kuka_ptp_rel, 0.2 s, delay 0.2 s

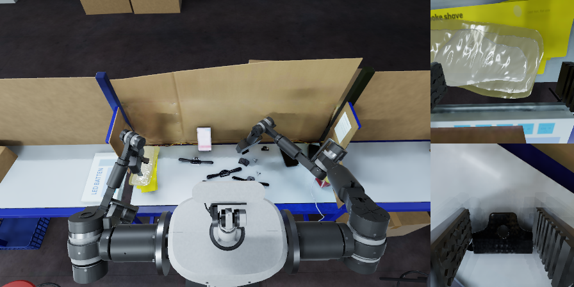R joints -35 82 32 -54 45 72 7, 640 -145 16, 23 13 -96, 51 -86 0, 43. L joints 49 79 -65 -91 -29 124 60, 474 426 114, -2 1 -100, -100 1 2, 80. Camera -171 21 1281, 56 1 -83, -1 -100 -2

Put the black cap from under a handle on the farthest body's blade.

R: PTP_REL {A1 0.03, A2 -0.96, A3 -0.28, A4 -3.06, A5 -0.04, A6 1.30, A7 2.67}
R: GRIP(38.9)
